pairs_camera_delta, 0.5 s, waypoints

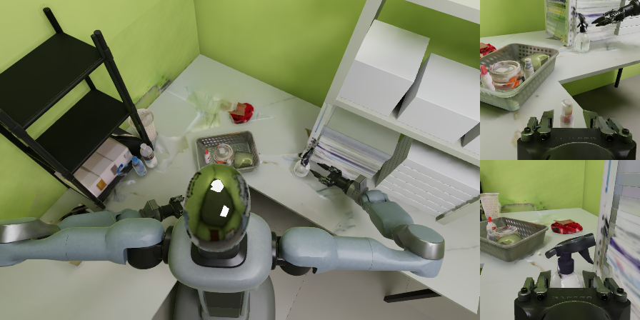R 346 35 1326, -64 -44 62, 74 -58 35, 49. L -188 181 1251, 74 -17 66, 53 74 -41, 46. Camera 1287, 2 -49 -87

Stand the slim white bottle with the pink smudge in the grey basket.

R: position x=+0 y=+0 z=+0 rotation rx=+0.0 ry=+0.0 rz=+0.0 grip=-1 | L: position x=+29 y=-6 z=+27 rotation rx=+0.0 ry=-0.1 rz=+0.0 grip=-4
